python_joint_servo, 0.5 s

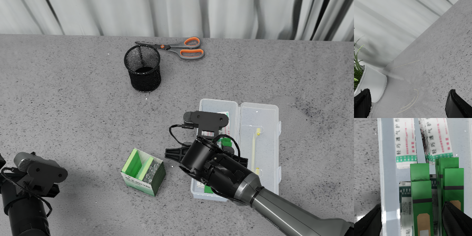R joints 48 104 -87 -21 68 61, 307 -33 63, 40 -9 -91, -11 -99 5, 57. L joints -40 46 -33 77 66 -38, 253 349 188, 87 44 -23, 8 -57 -82, 74. Camera 3 5 859, 45 4 -89, 4 -100 -2
right.servo_j([0.844, 1.813, -1.525, -0.371, 1.180, 1.062])
right.gripper.move(0.057)
left.servo_j([-0.701, 0.802, -0.575, 1.343, 1.160, -0.664])
left.gripper.move(0.074)

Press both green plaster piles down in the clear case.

right.servo_j([0.837, 1.845, -1.544, -0.337, 1.175, 1.037])
right.gripper.move(0.056)
